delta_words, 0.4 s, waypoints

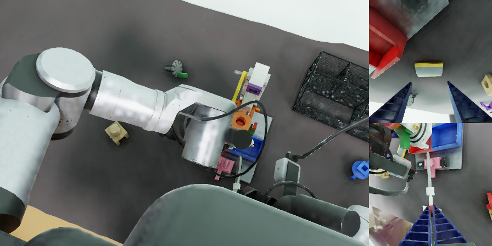R 108 774 97, -39 83 40, 81 51 -29, 6. L -18 856 312, -21 91 36, -87 0 -49, 66. Camera 892, 0 95 33, 100 0 0

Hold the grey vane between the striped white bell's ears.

R right 0 tipaway 0 close 6 L left 5 down 21 away 8 tipaway 0 open 1
